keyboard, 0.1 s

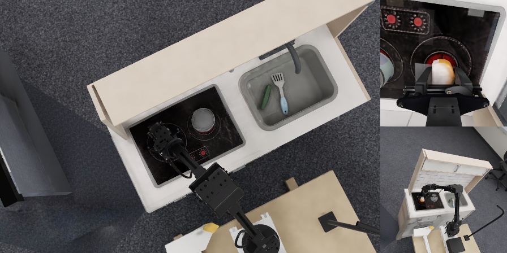R -54 1418 133, -1 100 1, -84 0 -54, 44. Camera 1498, 1 99 12, 100 -1 0

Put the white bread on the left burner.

> r2 z12
